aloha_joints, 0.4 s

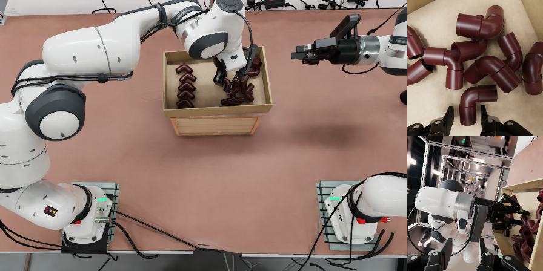R joints -1 -8 2 -142 90 90 -56, 429 -246 402, 0 100 0, 18 0 -98, 40. L joints -24 36 -35 -81 20 111 51, 445 -23 231, -1 0 -100, -92 39 0, 41. Camera -55 34 1047, 32 2 -95, -1 -100 -2
[-0.419, 0.621, -0.610, -1.420, 0.357, 1.931, 0.896, 0.46, -0.019, -0.146, 0.027, -2.487, 1.574, 1.564, -0.971, 0.46]

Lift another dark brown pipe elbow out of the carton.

[-0.415, 0.608, -0.610, -1.445, 0.361, 1.949, 0.891, 0.01, -0.019, -0.146, 0.027, -2.487, 1.574, 1.564, -0.972, 0.46]
